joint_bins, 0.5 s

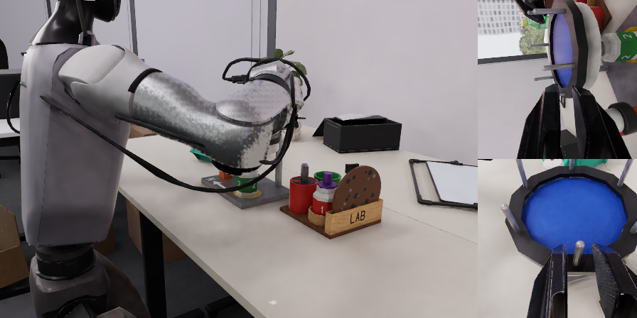R joints -51 -66 31 -19 62 39 36, 293 -40 159, 27 82 -50, 95 -31 0, 19. L joints 27 89 15 -37 18 -19 3, 236 105 170, 62 -73 -27, -17 20 -96, 10. Camera -116 -660 327, 49 82 -29, 86 -51 0

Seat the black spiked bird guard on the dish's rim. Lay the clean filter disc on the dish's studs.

136 91 105 128 145 124 155 62 128 128 128 128 128 128 128 29
